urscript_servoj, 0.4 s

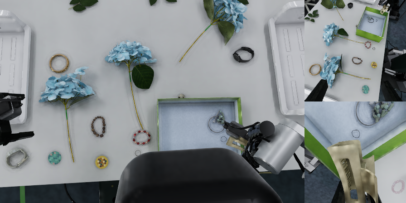R joints -5 -59 26 -126 -39 82 -96, 168 -292 102, -2 -1 -100, 80 -61 -1, 32. L joints -9 54 30 -106 101 99 151, 284 320 324, 14 -68 -72, -96 -27 7, 88. Camera 166 13 1055, 18 -1 -98, -6 -100 0
servoj([-0.0848, -1.0255, 0.4513, -2.2030, -0.6887, 1.4339, -1.6704]) # right
rq_move(161) # right
servoj([-0.1611, 0.9508, 0.5317, -1.8467, 1.7640, 1.7351, 2.6298]) # left
rq_move(0) # left

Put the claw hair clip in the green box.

servoj([-0.2072, -0.9182, 0.5168, -2.2166, -0.6444, 1.5544, -1.6539]) # right
rq_move(241) # right
